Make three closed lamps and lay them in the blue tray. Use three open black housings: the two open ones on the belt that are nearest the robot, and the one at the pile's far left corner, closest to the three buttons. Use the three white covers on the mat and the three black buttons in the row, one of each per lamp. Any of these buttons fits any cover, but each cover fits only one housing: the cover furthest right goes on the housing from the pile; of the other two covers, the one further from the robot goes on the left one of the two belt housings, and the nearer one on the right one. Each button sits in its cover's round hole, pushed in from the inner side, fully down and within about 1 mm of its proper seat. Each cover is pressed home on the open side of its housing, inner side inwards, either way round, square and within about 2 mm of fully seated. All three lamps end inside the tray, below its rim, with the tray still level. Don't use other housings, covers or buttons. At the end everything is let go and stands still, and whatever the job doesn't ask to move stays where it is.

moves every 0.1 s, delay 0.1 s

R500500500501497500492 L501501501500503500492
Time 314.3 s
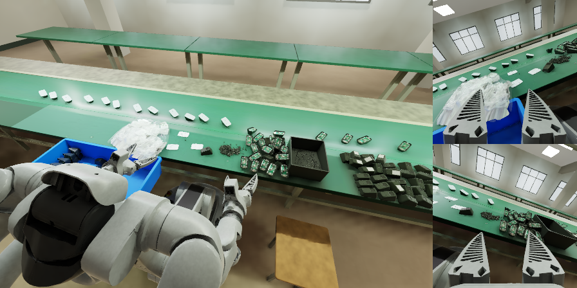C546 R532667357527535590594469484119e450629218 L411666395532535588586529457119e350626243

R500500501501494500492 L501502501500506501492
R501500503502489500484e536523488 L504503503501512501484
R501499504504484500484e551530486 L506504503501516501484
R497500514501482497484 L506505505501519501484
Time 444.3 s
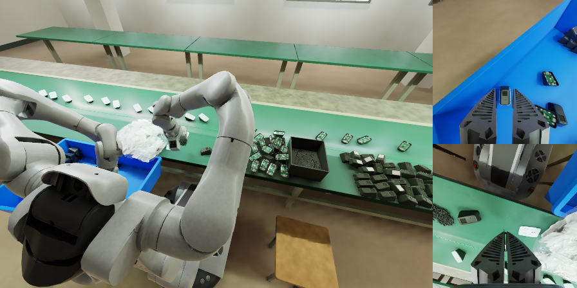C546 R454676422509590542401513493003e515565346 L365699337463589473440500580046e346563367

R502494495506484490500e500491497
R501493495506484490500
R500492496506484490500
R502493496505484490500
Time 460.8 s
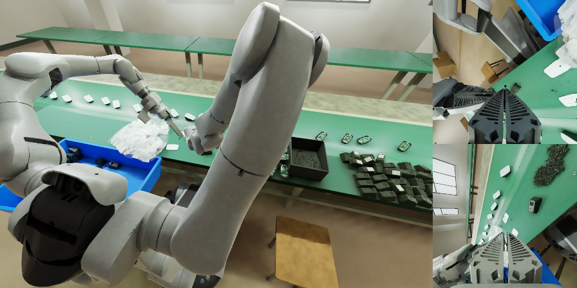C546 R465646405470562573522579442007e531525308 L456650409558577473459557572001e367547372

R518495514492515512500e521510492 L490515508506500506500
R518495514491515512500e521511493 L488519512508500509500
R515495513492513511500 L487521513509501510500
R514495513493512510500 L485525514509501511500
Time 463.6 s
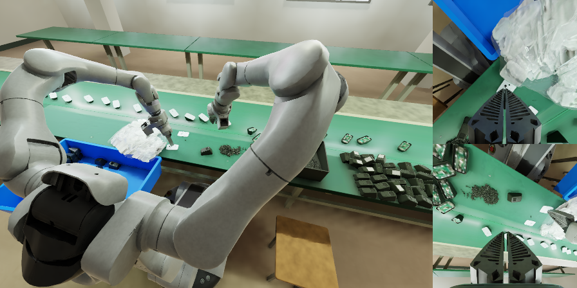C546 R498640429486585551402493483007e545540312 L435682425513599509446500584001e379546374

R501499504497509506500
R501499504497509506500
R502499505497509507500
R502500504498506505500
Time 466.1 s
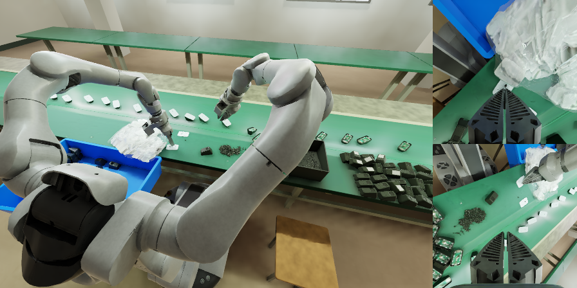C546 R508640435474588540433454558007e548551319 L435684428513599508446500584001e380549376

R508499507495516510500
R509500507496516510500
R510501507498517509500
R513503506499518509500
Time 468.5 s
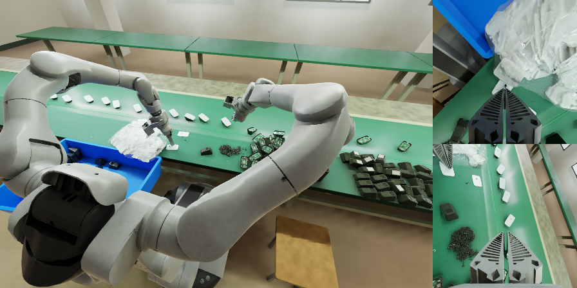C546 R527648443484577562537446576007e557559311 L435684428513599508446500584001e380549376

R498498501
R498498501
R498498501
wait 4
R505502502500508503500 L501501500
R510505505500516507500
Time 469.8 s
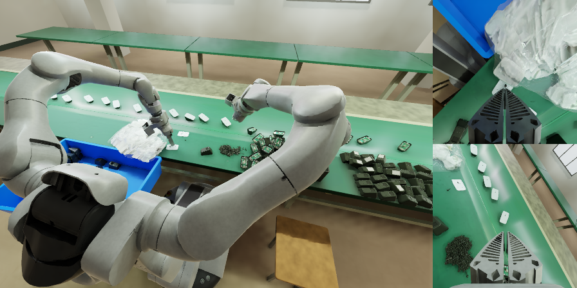C546 R531649446492574567562451561007e557561313 L435685428513599508446500584001e381549376

R514509504500518507500 L501502500
R515508505500519507500e501517509 L501502500
R514508506501519507500e500519510 L500502501
R517513503500519507500
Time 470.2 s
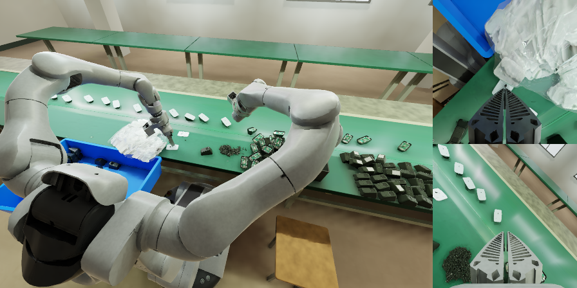C546 R535651448502573569581458542007e557566316 L435685428513599508446500584001e381549376

R516512503500518507500 L500502500
R514508505500518507500
R514509506500518507500 L500502500
R513508507501518507500 L500502500
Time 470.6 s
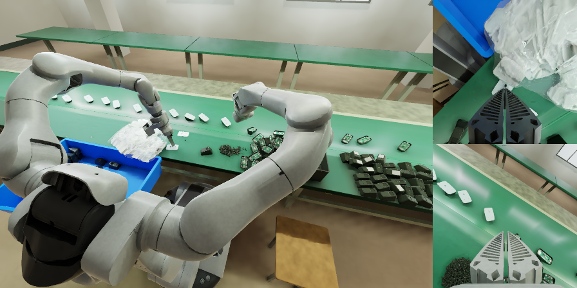C546 R540655449512573567593468518007e556571319 L435686429513599508446500584001e381549376

R512507507501518507500 L500502500
R512507507501518507500 L500502501
R513506508502519507500e494518512 L500502501
R513506508502519507500e494519512
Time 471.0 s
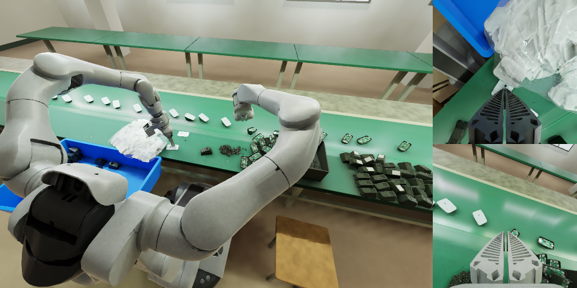C546 R544657451521574564597478493007e554575324 L435687428513599508446500584001e381550376

R514511505501519508500 L499498500
R513510506501518508500 L500496500
R512507507501518507500 L500494501
R512507507501519507500 L499493500
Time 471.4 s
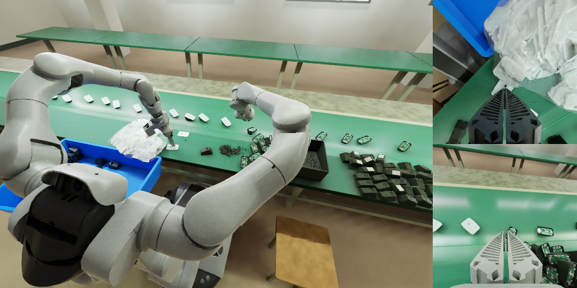C546 R549660453529576558594490467007e551581328 L435686429513599509446500584001e381550376

R512508508501519507500 L499494499
R514510507501519506500 L500496499
R513513506501515504540 L500498498
R511515505501511502540e488502510 L500499498
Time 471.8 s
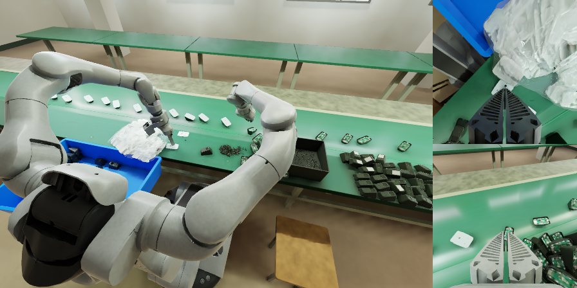C546 R553663455536579550583498444016e545585334 L435685429513599509446499584001e381549376

R509514503501509501531e490499508 L500499498
R508504506502507500513 L500499498
R506502504501505500507 L500499499
R506506501500504500500
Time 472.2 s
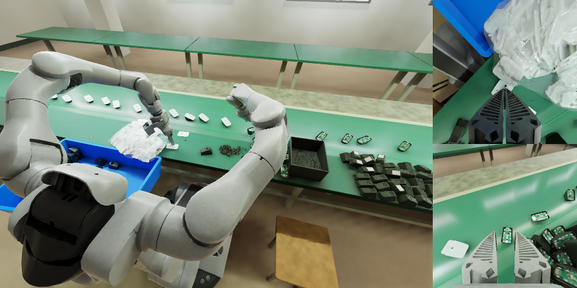C546 R556668456539579547576501435054e542586337 L435685429513599509446500584001e381549376

R504506501
R504505501500502499500
R504504501500503499500e495497504
R504505501e495497504
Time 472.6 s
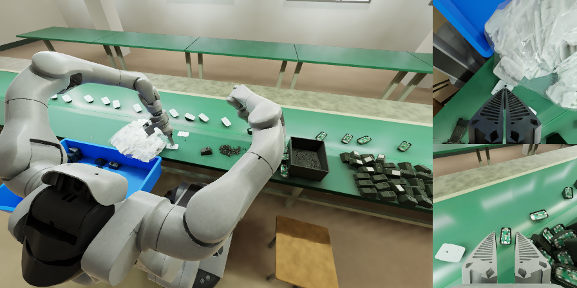C546 R557670457541579545574501432055e541588338 L435685429513599509446500584001e381549376

R504500504501502499500
R504500503
R503501501
R502501500
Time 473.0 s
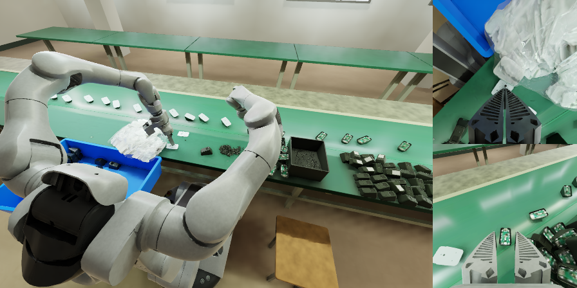C546 R558672457542579544572501430055e539587339 L435685429513599509446500584001e381549376

R502500500
R502500500
R502500500
hold
hold
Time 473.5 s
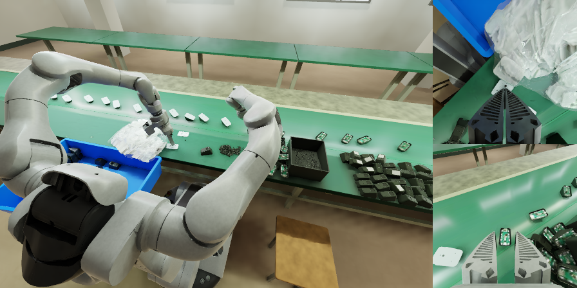C546 R558672457542579544572501430055e538588339 L435685429513599509446500584001e381549376

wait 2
R502506501 L504500499
R502511503 L509500499
R503518505500501500500 L513500499
R503523507 L515502498
R502522505 L516503498
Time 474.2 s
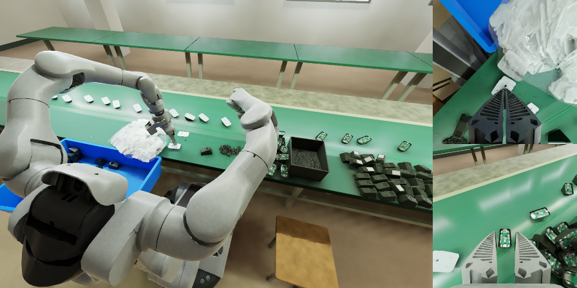C546 R560675458543579544570501429055e537590340 L439684429514599508446500584001e383549376

R501518503 L516503498
R502514503 L515503498
R502514502 L515504498
R501511501 L509506499
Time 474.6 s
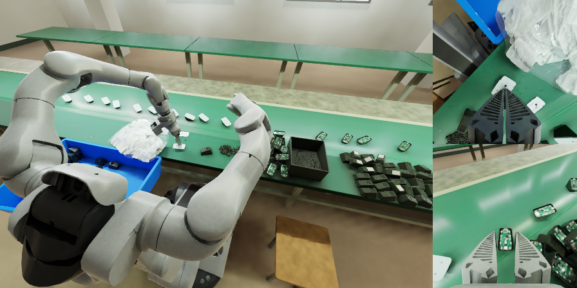C546 R561683460543579544570501429055e533596342 L447684428514599509446500584001e389549377

R501509501 L504508499
R501504501 L501507500
L501506500
R500499500500500500495 L500504501501500501514
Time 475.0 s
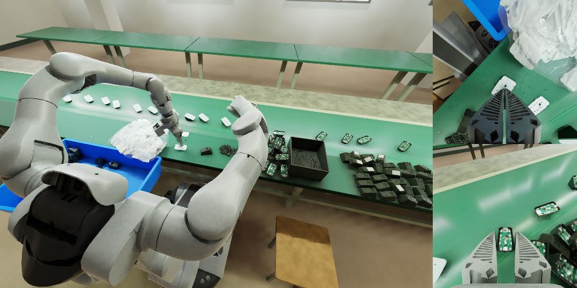C546 R561686460543579543570501429055e532599343 L448685427513599508446500584001e392550377

R499498500500500500495 L500503501501500501510
R499498500500500500492 L500503500500500500505
R499498501500500500492 L500503500
R500498501500500500492 L500500500
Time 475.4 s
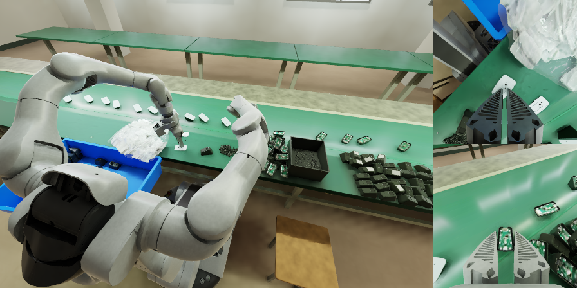C546 R561686460543579543570501429047e531599343 L448686427513599509446500584010e392550377

R499498501500500500492 L499496501
R498497501500500500495 L499491501
R498495501500500500495 L499486501
R499489500500499500506 L500487500
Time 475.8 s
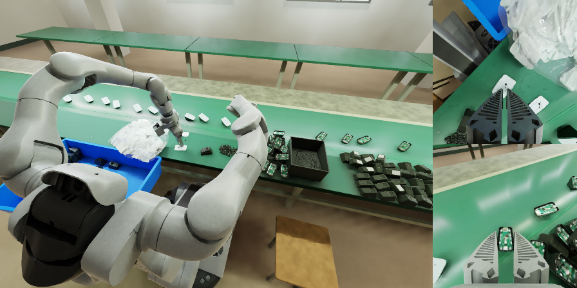C546 R561685460543579543570501428045e532598343 L448684427513599509446500584010e392550377

R497485499 L500489500
R498482498 L500494500
R498483498 L501497500e496501501
R498485499 Le496502501
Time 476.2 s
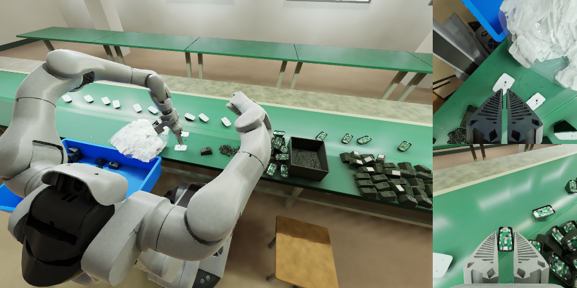C546 R560681459543579543571500429045e533595342 L448681428513599509446499584010e391548376

R498488499 L497502500
R498490499 L496502501
R499492499 L497501501
R499493500 L498501501
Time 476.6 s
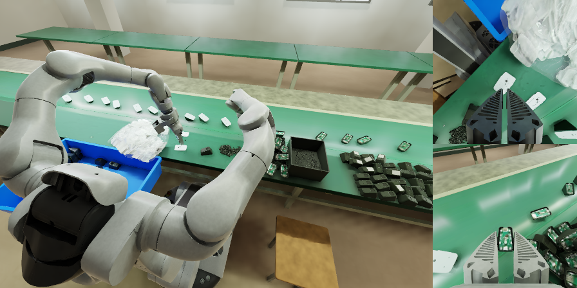C546 R559676458543579543571500429045e535592341 L449681428513599509446500584010e391549376

R499493500
R498493499
R498493499
R499495500
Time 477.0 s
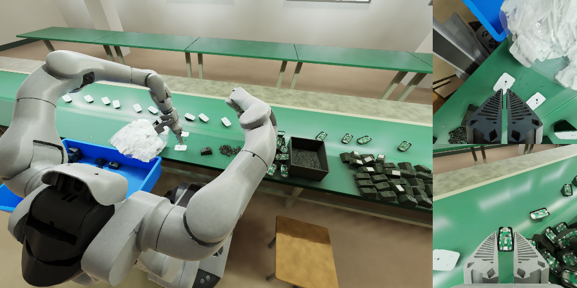C546 R559674458543579543571500429045e536590341 L449681428513599509446500584010e391549376

R500497501
R500498501
hold
hold
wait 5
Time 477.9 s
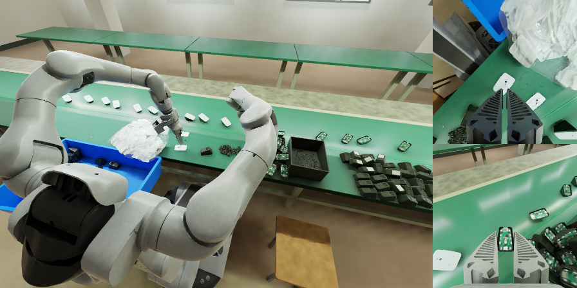C546 R559673458543579543570501429045e537589340 L449681428513599509446500584010e390549376

R495499497501499502500 L501497497499499498500
R491498494502498505500 L503495495498498496500
R483494488505496510500 L507489491494495491500
R478491483506494513500 L512483487492492487500
R475489480507493515500 L512480486491491486500
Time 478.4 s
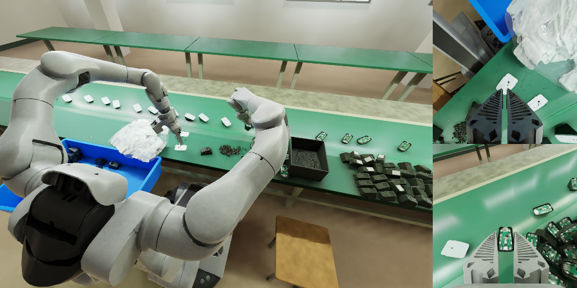C546 R552672455533581548574510433045e545586334 L449679425519598504442508581010e386549376

R475488479507493516500 L513479485491491485500
R486492486505496510500 L509486492494494490500
R486492487505496510500 L509486492494494490500
R476491484506494513500 L511482487492492487500
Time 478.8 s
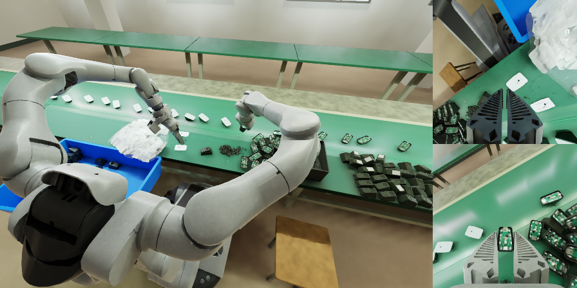C546 R543669448514581557575529441045e557583321 L452674420535594497437526573010e375549375

R486494487504496509500 L508486491494494490500
R485494486504496509500e514514475 L507486491494494490500
R475492483506493513500e515518468 L511483487492492488500
R486502482503495509500 L508487491494494491500
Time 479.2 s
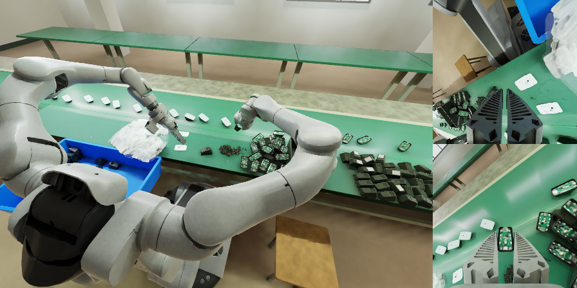C546 R534664444496577563574545449045e563585311 L455669416548587492435541564010e367551374

R486501482503496509500 L508486492494494490500e477511495
R475493482506493513500 L511482488492492487500e471514493
R484497485504495509500 L506489490494494491500
R485498484503496509500 L506489491494494491500
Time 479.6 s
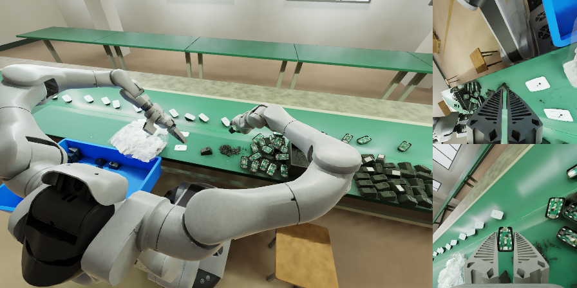C546 R526662437480572567569558458045e567590301 L458663412560579490437555554010e357555371

R475494482505493513500 L509484488491492488500
R483497485504495509500 L507488491493494490500
R484498484504495509500 L507488491494494490500
R475494481505493513500 L510484487492492487500
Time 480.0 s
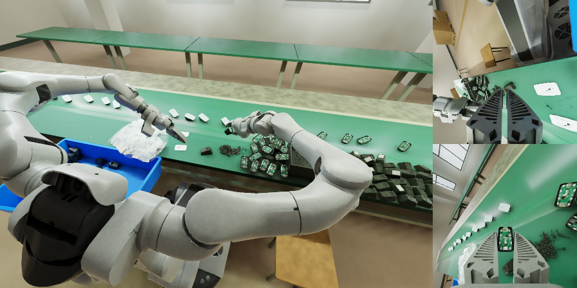C546 R518659432465564569563570467045e569593294 L460659409571570489441567544010e350559369

R484499485503496509500 L507488490493494491500
R485500485502496509500e501512488 L507489493493494491540
R477497481504493514500 L509486491491492487540
R476502476502492517500 L509488492489491485530
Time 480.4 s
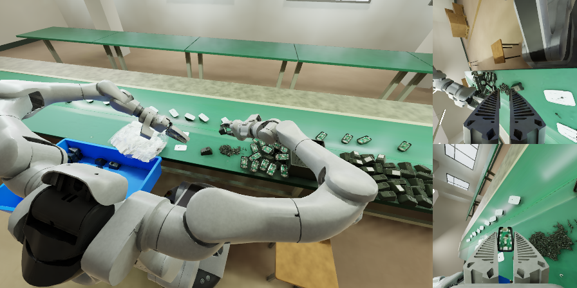C546 R509655426450552569553582477045e569596289 L463654405581558489448579532036e344563366

R479502478500493517500 L509490495488492484510
R479501480500493517500 L509492496488493485505
R478501479500493517500 L508494497488492485500
R477502478500493517500 L507494498488492485500
